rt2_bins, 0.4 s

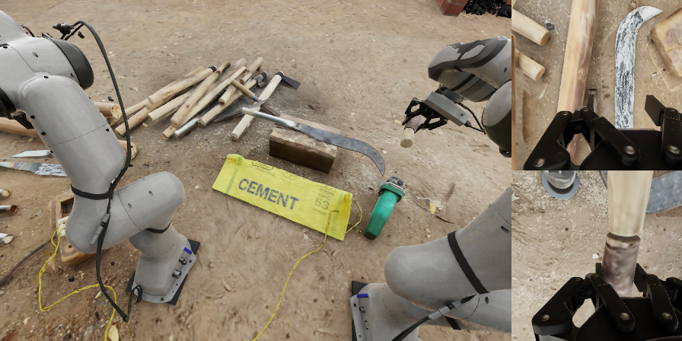R 620 -415 214, 7 22 -97, 39 89 23, 47. L 295 923 203, -2 -19 -98, -99 -16 5, 72. Camera -175 10 844, 57 13 -81, 24 -97 1

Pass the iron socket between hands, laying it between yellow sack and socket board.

0 112 151 139 145 139 113 235 144 97 141 116 130 129 49
